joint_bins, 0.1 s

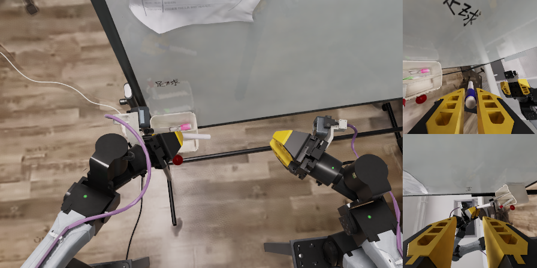R joints 11 40 22 12 -38 86, 246 -157 1192, 65 76 -7, -4 -6 -100, 39. L joints -32 70 42 4 22 -49, 291 56 1151, 53 -76 -38, -25 -57 78, 14. Camera 61 23 1914, 29 -3 -96, -11 -99 0

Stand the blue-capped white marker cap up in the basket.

128 128 128 129 128 128 109 124 131 134 119 119 138 0
